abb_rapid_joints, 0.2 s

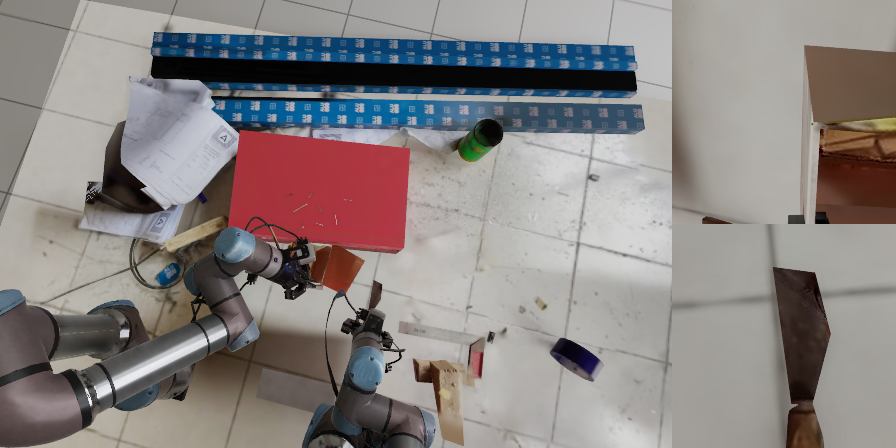R joints 86 -113 160 -152 -90 -179, 272 -205 50, 24 -2 -97, -8 -100 0, 54. L joints 44 -85 132 -158 -117 32, 345 -22 132, -10 -55 -83, 98 8 -17, 5. Camera 325 -96 1211, 18 4 -98, 26 -97 0
T_ROB_R: MoveAbsJ [85.8,-112.7,160.0,-151.7,-90.2,-178.9], vmax, fine, tool0;
T_ROB_R: g_MoveTo 54.2;
T_ROB_L: MoveAbsJ [43.8,-84.9,131.7,-158.3,-116.7,32.0], vmax, fine, tool0;
T_ROB_L: g_MoveTo 5.1;

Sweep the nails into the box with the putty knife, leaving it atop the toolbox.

T_ROB_R: MoveAbsJ [85.4,-110.7,161.2,-154.9,-90.3,-179.2], vmax, fine, tool0;
T_ROB_R: g_MoveTo 45.4;
T_ROB_L: g_MoveTo 0.0;
